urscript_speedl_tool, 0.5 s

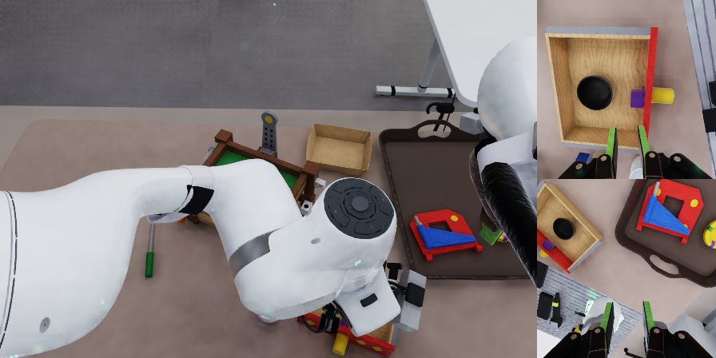R 343 522 324, -4 99 -11, 88 9 47, 38. L 106 665 270, 5 99 12, -28 13 -95, 27. Camera 743, 0 78 63, 100 0 0

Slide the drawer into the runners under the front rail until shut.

speedl(in_tool([0.000, 0.000, 0.000, 0.00, 0.00, 0.00]), a=5) # right
rq_move(146) # right
speedl(in_tool([-0.021, 0.022, 0.006, -0.15, -0.01, 0.12]), a=5) # left
rq_move(175) # left
